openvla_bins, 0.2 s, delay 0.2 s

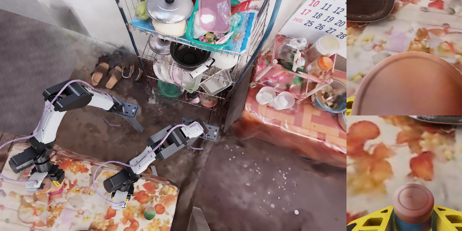R -258 406 954, -29 83 47, -96 -23 -17, 32. L -556 308 878, -4 91 42, -100 -1 -7, 68. Camera 868, 0 -24 -97

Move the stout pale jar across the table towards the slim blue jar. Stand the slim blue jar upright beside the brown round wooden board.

129 130 127 99 131 138 0 154 139 136 128 119 101 76
